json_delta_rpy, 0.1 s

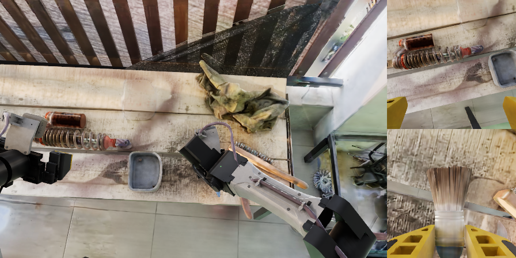R 322 -13 63, 44 5 -89, 21 -98 5, 27. L 279 368 266, 54 -15 -83, -26 -97 0, 94. Camera 69 18 904, 38 2 -92, 0 -100 -2

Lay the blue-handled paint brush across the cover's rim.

{"right": {"position": {"x": -3.2, "y": 10.5, "z": 4.8}, "rotation": {"roll": 0.0, "pitch": -0.1, "yaw": 4.0}, "grip": 0.00}}
